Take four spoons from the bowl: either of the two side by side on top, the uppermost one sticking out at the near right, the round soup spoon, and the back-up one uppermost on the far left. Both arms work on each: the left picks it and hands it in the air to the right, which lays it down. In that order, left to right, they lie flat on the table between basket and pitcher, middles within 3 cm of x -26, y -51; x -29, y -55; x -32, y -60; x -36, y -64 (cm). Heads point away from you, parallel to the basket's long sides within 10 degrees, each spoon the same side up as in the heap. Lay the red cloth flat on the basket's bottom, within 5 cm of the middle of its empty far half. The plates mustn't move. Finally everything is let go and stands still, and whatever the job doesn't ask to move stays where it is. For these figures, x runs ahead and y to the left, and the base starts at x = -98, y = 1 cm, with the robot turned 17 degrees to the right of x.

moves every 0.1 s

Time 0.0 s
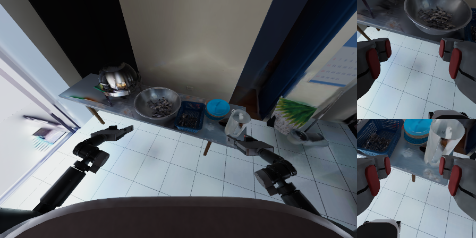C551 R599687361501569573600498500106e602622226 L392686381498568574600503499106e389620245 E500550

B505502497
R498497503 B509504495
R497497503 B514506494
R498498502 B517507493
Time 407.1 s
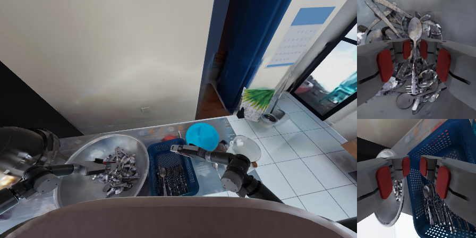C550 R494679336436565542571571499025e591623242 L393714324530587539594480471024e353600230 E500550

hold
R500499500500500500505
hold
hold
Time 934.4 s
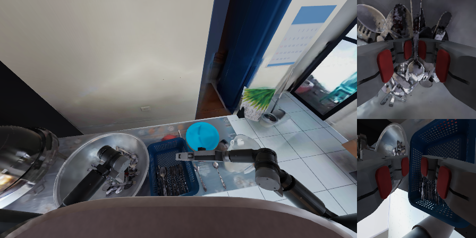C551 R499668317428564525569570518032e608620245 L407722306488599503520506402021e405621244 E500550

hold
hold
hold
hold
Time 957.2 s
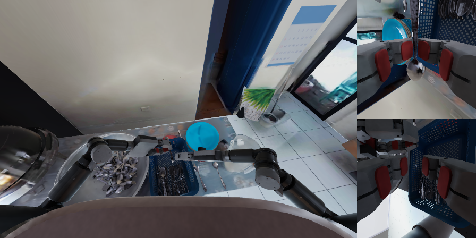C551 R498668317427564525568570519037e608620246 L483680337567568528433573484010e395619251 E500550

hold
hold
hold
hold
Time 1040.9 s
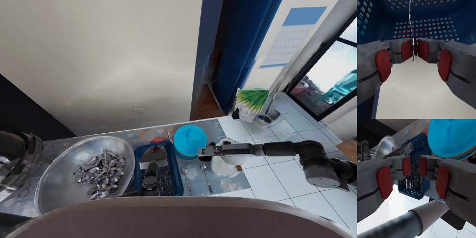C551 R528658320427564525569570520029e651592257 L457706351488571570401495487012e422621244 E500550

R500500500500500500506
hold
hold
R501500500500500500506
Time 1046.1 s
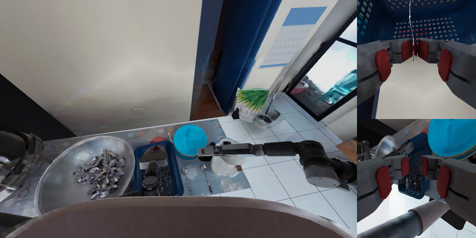C551 R528658320427564525568570520032e651592257 L457706351488571570401495487012e422621244 E500550

hold
hold
R500499500500500500505
hold
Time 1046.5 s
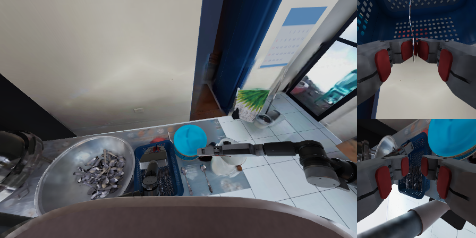C551 R528658320427564525568570520028e651592257 L457706351488571570401495487012e422621244 E500550

hold
R500500500500501500505
hold
hold
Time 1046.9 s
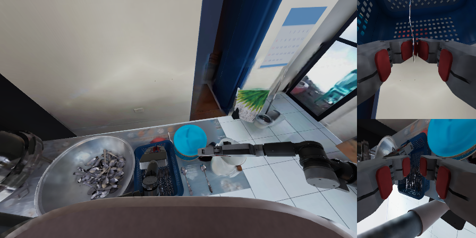C551 R528658320427564525569570519029e651593257 L457706351488571570401495487012e422621244 E500550

hold
hold
hold
hold
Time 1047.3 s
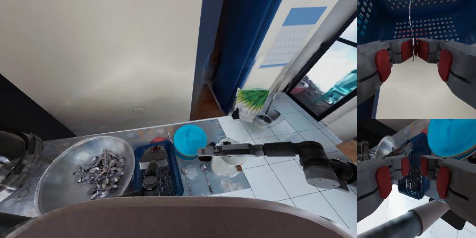C551 R528658320427564525569570519032e651593257 L457706351488571570401495487012e422621244 E500550

hold
hold
hold
R500500500500500500505
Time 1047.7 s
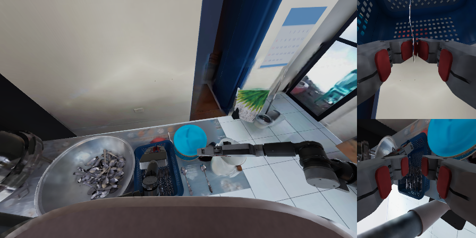C551 R528658320427564525569570519033e651593257 L457706351488571570401495487012e422621244 E500550

hold
hold
R500499500500500500506
hold
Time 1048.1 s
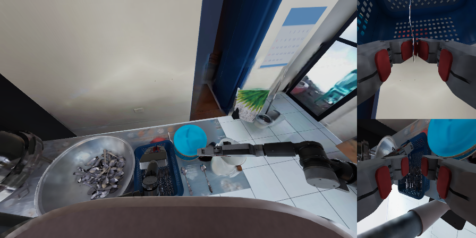C551 R528658320427564525569570519029e651593257 L457706351488571570401495487012e422621244 E500550

hold
hold
hold
hold
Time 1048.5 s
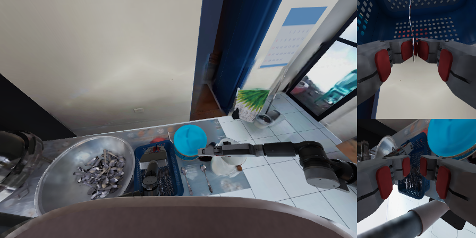C551 R528658320427564525569570519026e651593257 L457706351488571570401495487012e422621244 E500550

hold
hold
hold
hold
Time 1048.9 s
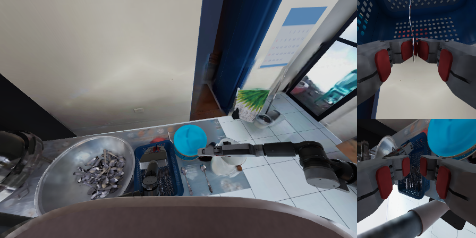C551 R528658320427564525569570519030e651593257 L457706351488571570401495487012e422621244 E500550

hold
hold
hold
R500500500500500500506
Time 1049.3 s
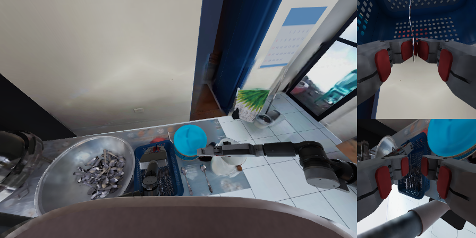C551 R528658320427564525569570519032e651593257 L457706351488571570401495487012e422621244 E500550

hold
hold
R500500500500500500505
R500500500
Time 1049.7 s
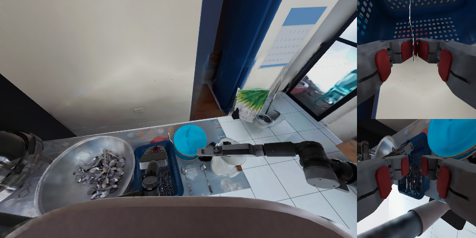C551 R528658320427564525569570519029e651593257 L457706351488571570401495487012e422621244 E500550

hold
hold
hold
hold
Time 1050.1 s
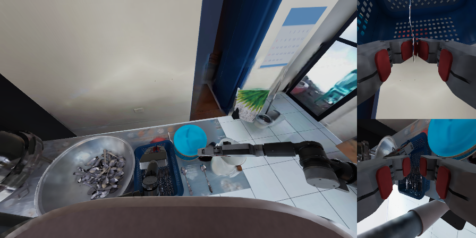C551 R528658320427564525569570519028e651593257 L457706351488571570401495487012e422621244 E500550

hold
hold
hold
hold
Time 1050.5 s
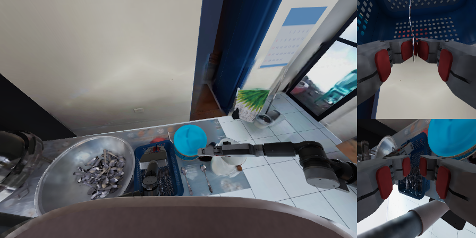C551 R528658320427564525569570519025e651593257 L457706351488571570401495487012e422621244 E500550

R501499500500500500506
R501499500
hold
R500500500500500500507
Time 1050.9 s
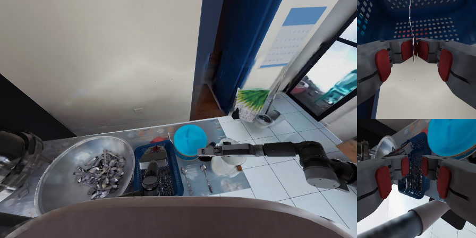C551 R528659320427564525569570519032e651593257 L457706351488571570401495487012e422621244 E500550

hold
hold
R500499500500500500506
hold
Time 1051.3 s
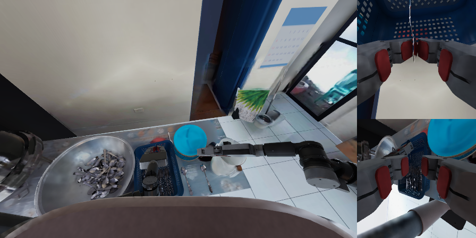C551 R528658320427564525569570519029e651593257 L457706351488571570401495487012e422621244 E500550

hold
hold
hold
hold
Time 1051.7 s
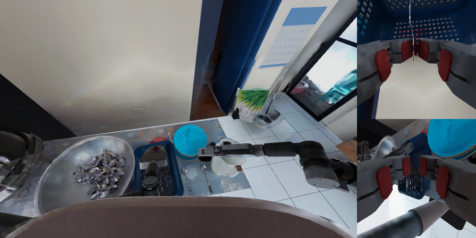C551 R528658320427564525569570519029e651593257 L457706351488571570401495487012e422621244 E500550

hold
hold
hold
hold
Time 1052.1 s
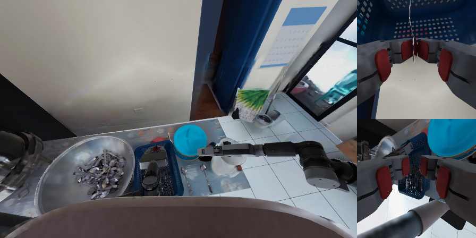C551 R528658320427564525569570519028e651593257 L457706351488571570401495487012e422621244 E500550

R500500499500500500505
hold
hold
R500500500500500500505
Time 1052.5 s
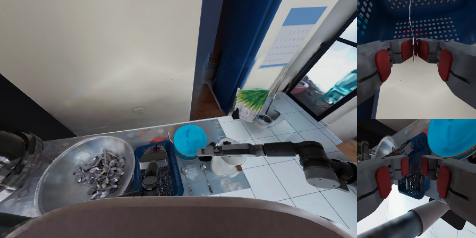C551 R528658320427564525569570519033e651593257 L457706351488571570401495487012e422621244 E500550

hold
hold
R500499500500500500507
hold
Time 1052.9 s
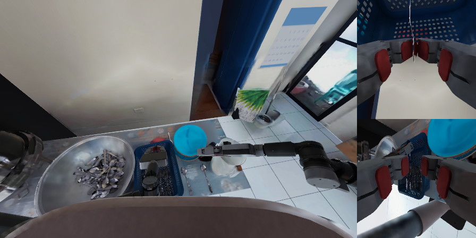C551 R528658320427564525569570519028e651593257 L457706351488571570401495487012e422621244 E500550

hold
R500500500500500500506
hold
hold
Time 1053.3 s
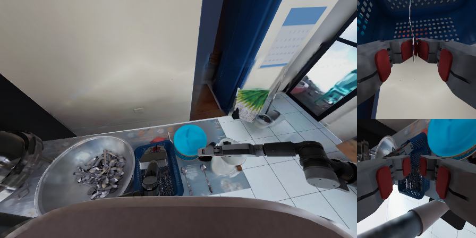C551 R528658320427564525569570519029e651593257 L457706351488571570401495487012e422621244 E500550

R500500500500500500505
hold
hold
R500499500500500500505
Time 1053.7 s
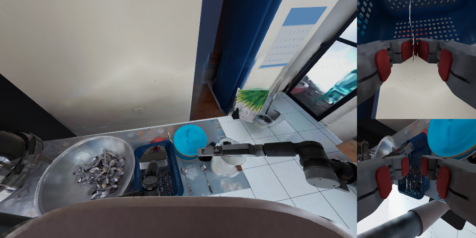C551 R528658320427564525569570519032e651593257 L457706351488571570401495487012e422621244 E500550

hold
hold
hold
R500500500500500500505
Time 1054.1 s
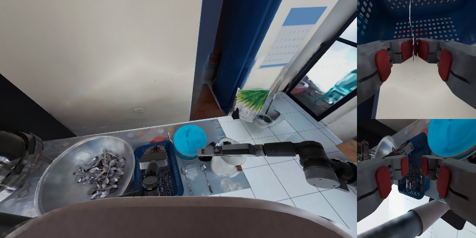C551 R528658320427564525569570519031e651593257 L457706351488571570401495487012e422621244 E500550

hold
hold
R500500500500500500506
hold
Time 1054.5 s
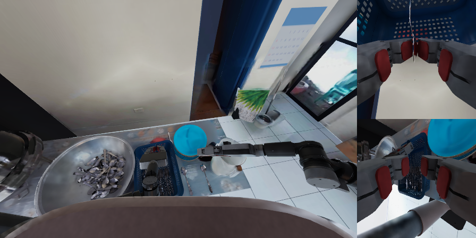C551 R528658320427564525569570519027e651593257 L457706351488571570401495487012e422621244 E500550

hold
R501499500500500500506
hold
hold
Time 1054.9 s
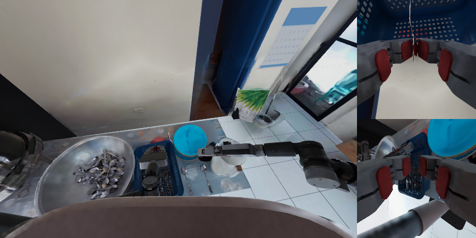C551 R528658320427564525569570519028e651593257 L457706351488571570401495487012e422621244 E500550

hold
hold
hold
hold
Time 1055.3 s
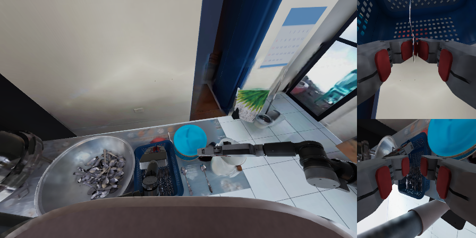C551 R528658320427564525569570519031e651593257 L457706351488571570401495487012e422621244 E500550

hold
hold
hold
R500500500500500500506
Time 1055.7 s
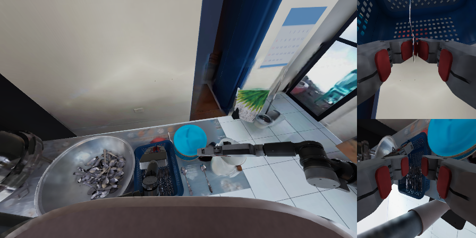C551 R528658320427564525569570519032e651593257 L457706351488571570401495487012e422621244 E500550

hold
hold
R500500500500500500505
hold
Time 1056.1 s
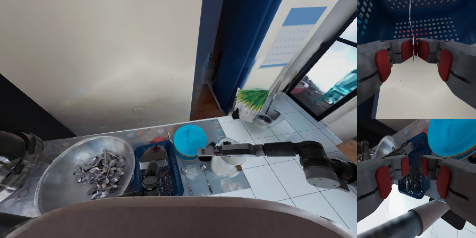C551 R528658320427564525568570519029e651593257 L457706351488571570401495487012e422621244 E500550

hold
hold
hold
hold
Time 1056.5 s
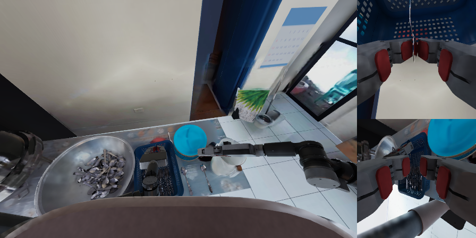C551 R528658320427564525569570519026e651593257 L457706351488571570401495487012e422621244 E500550

hold
R500499500500500500506
hold
hold
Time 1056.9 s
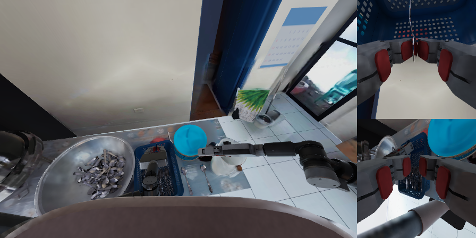C551 R528658320427564525569570519028e651592257 L457706351488571570401495487012e422621244 E500550

R500500500500500500506
hold
hold
R500500500500500500505
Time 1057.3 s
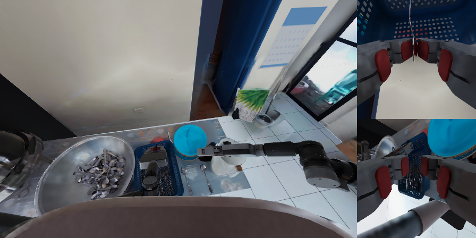C551 R528658320427564525569570519032e651592257 L457706351488571570401495487012e422621244 E500550

hold
hold
hold
R500499500500500500505
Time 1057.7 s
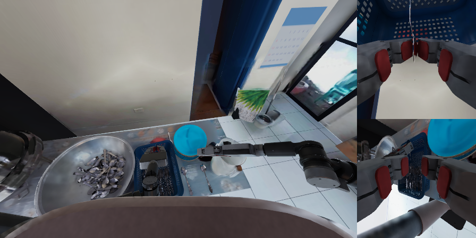C551 R528658320427564525569570519031e651592257 L457706351488571570401495487012e422621244 E500550

hold
hold
R500500500500500500506
hold
